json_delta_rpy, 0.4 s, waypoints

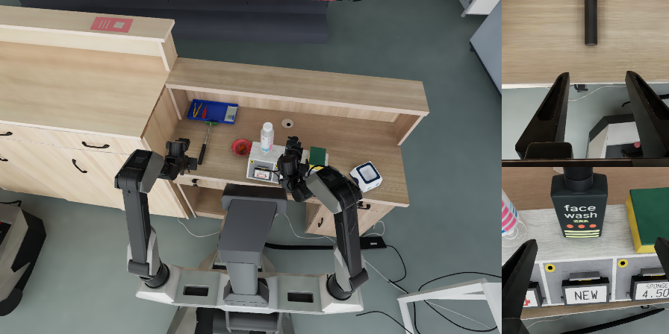R 437 -164 199, 89 -18 -42, -20 -98 -1, 92. L 443 273 140, 67 -7 -74, -10 -100 0, 44. Camera -152 -27 1104, 51 3 -86, 6 -100 -1

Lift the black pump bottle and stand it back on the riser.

{"done": true}
